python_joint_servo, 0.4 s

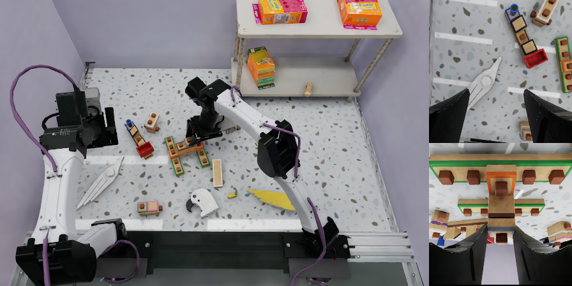R joints 43 142 135 -77 -14 113, 338 92 80, -9 24 -97, -94 -34 0, 31. L joints 7 62 65 -52 -1 0, 267 342 217, 64 9 -76, 14 -99 0, 70. Camera -170 15 961, 49 0 -87, 0 -100 1
right.servo_j([0.744, 2.487, 2.359, -1.341, -0.242, 1.966])
right.gripper.move(0.031)
left.servo_j([0.127, 1.084, 1.128, -0.910, -0.012, -0.002])
left.gripper.move(0.070)

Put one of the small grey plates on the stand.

right.servo_j([0.743, 2.489, 2.334, -1.307, -0.266, 1.958])
right.gripper.move(0.070)
left.gripper.move(0.071)
